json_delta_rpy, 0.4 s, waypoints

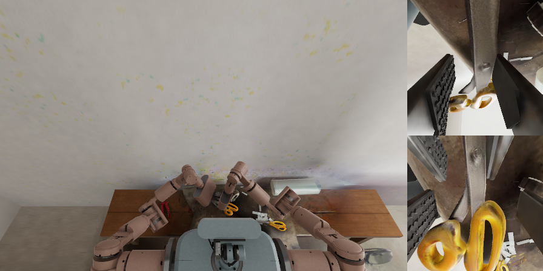R 375 -34 234, 4 9 -99, 91 -41 0, 71. L 382 4 225, -21 -49 -84, 92 -38 0, 32. Camera -114 49 1408, 66 2 -75, 0 -100 -3

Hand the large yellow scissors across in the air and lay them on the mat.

{"right": {"position": {"x": -1.0, "y": -3.2, "z": 35.1}, "rotation": {"roll": 0.1, "pitch": -0.1, "yaw": 0.1}, "grip": 0.88}, "left": {"position": {"x": -0.1, "y": -0.2, "z": 0.2}, "grip": 0.30}}
